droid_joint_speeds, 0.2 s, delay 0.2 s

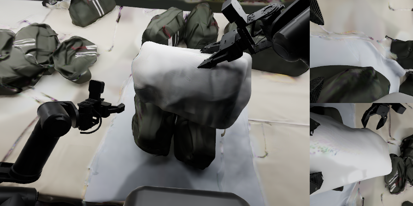R joints -105 -40 85 -81 -57 47 56, 577 -71 530, 14 64 -75, 98 -22 0, 45. L joints -9 47 -1 -121 80 67 38, 502 289 288, 69 -9 -72, -15 -99 -2, 95. Camera 143 36 957, 49 6 -87, 11 -99 0

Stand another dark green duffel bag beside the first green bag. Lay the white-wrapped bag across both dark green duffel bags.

[0.08, -0.02, 0.01, -0.01, 0.01, -0.06, -0.05, 1.00, -0.01, 0.00, -0.01, 0.02, 0.00, 0.01, 0.00, 0.00]
